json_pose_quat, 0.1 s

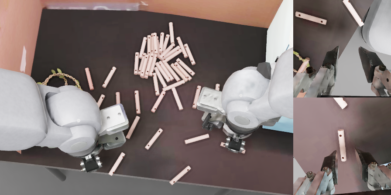R 325 -204 35, -4 -11 -99, 91 -42 1, 30. L 307 129 83, -1 0 -100, -97 -26 1, 31. Camera 105 27 1014, 34 -3 -94, -10 -100 0
{"right": {"position": [0.325, -0.204, 0.035], "rotation": [0.034, 0.842, 0.537, -0.048], "gripper": 0.030}, "left": {"position": [0.307, 0.129, 0.083], "rotation": [0.002, 0.793, -0.610, -0.003], "gripper": 0.031}}

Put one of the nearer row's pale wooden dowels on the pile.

{"right": {"position": [0.322, -0.204, 0.027], "rotation": [0.031, 0.843, 0.535, -0.049]}, "left": {"gripper": 0.030}}
